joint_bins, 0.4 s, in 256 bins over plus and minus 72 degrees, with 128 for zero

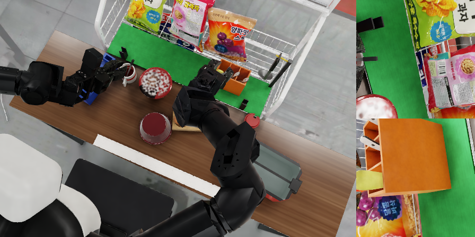R joints 71 -144 -39 -96 43 18 43, 645 -254 179, 72 -15 -68, 20 98 0, 30. L joints -67 48 -97 -113 94 7 51, 526 75 135, 73 -22 -64, -28 -96 0, 15. Camera 175 -279 1249, 22 9 -97, 39 -92 0

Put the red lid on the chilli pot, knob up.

114 138 129 109 130 126 137 85 128 128 128 128 128 128 128 44
